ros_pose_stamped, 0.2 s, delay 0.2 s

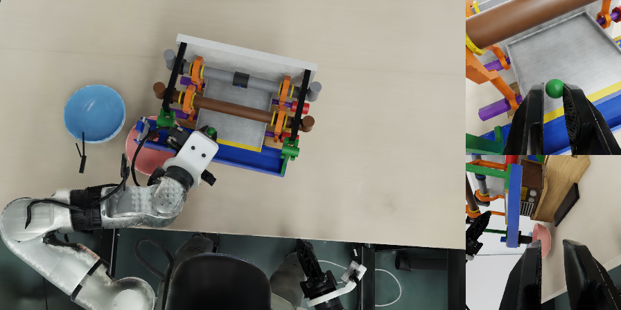R 142 -124 102, 87 47 -12, 0 -24 -97, 17. L 307 67 201, 87 -29 -40, -40 -89 -23, 15. Camera 77 -5 940, 26 3 -97, 13 -99 0
right_pose: {position: {x: 0.1420, y: -0.1238, z: 0.1018}, orientation: {x: -0.681, y: 0.311, z: -0.398, w: 0.530}}
right_gripper: {position: 0.0171}
left_pose: {position: {x: 0.3065, y: 0.0671, z: 0.2012}, orientation: {x: 0.801, y: -0.239, z: 0.549, w: 0.019}}
left_gripper: {position: 0.0146}

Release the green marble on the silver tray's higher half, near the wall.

right_pose: {position: {x: 0.1420, y: -0.1237, z: 0.1018}, orientation: {x: -0.681, y: 0.311, z: -0.398, w: 0.531}}
right_gripper: {position: 0.0173}
left_pose: {position: {x: 0.3071, y: 0.0645, z: 0.2053}, orientation: {x: 0.794, y: -0.239, z: 0.558, w: 0.021}}
left_gripper: {position: 0.0000}
